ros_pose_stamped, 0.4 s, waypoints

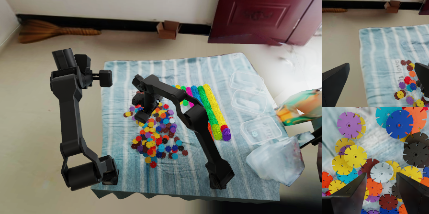R 317 87 23, -7 10 -99, 89 -44 -10, 38. L 333 296 300, 78 -2 -63, -2 -100 1, 86. Camera -184 8 862, 55 2 -83, 3 -100 0
right_pose: {position: {x: 0.3167, y: 0.0872, z: 0.0233}, orientation: {x: -0.847, y: -0.528, z: 0.003, w: 0.058}}
right_gripper: {position: 0.0379}
left_pose: {position: {x: 0.3326, y: 0.2962, z: 0.2996}, orientation: {x: 0.902, y: -0.009, z: 0.432, w: 0.008}}
left_gripper: {position: 0.0860}

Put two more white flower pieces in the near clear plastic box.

right_pose: {position: {x: 0.3159, y: 0.0882, z: 0.0144}, orientation: {x: -0.847, y: -0.527, z: 0.005, w: 0.064}}
right_gripper: {position: 0.0385}
left_pose: {position: {x: 0.3326, y: 0.2962, z: 0.2995}, orientation: {x: 0.902, y: -0.008, z: 0.432, w: 0.008}}
